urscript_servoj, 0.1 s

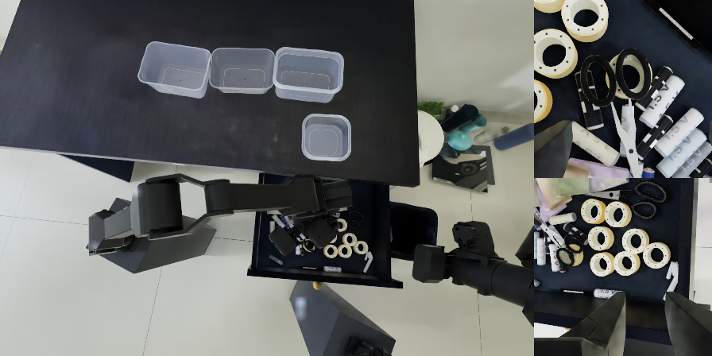R joints -17 90 64 -68 -23 -37, 258 -320 101, 6 38 -92, 34 -87 -34, 19. L joints -55 135 92 -39 23 58, 205 -103 -50, -25 -33 -91, -90 43 9, 67. Camera 148 -13 675, 20 10 -98, 44 -90 0
servoj([-0.2947, 1.5650, 1.1149, -1.1865, -0.3953, -0.6473]) # right
rq_move(198) # right
servoj([-0.9644, 2.3619, 1.5976, -0.6735, 0.4064, 1.0096]) # left
rq_move(57) # left

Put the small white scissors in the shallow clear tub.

rq_move(199) # right
servoj([-0.9843, 2.4295, 1.6198, -0.6013, 0.3955, 0.9649]) # left
rq_move(56) # left
